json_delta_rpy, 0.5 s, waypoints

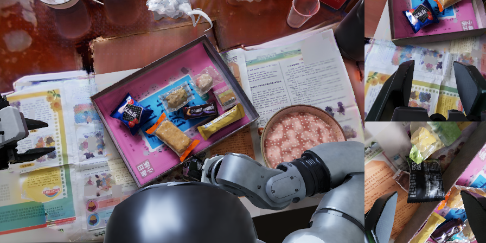R 135 -36 91, 2 23 -97, 48 85 22, 63. L 219 246 154, 18 -65 -74, -96 -28 2, 41. Camera 111 7 713, 21 -1 -98, -6 -100 0

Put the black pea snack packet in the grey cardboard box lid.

{"right": {"position": {"x": 2.0, "y": 15.6, "z": -68.6}, "rotation": {"roll": -0.8, "pitch": 1.8, "yaw": -2.9}, "grip": 0.79}, "left": {"position": {"x": -0.1, "y": -0.1, "z": 0.2}}}
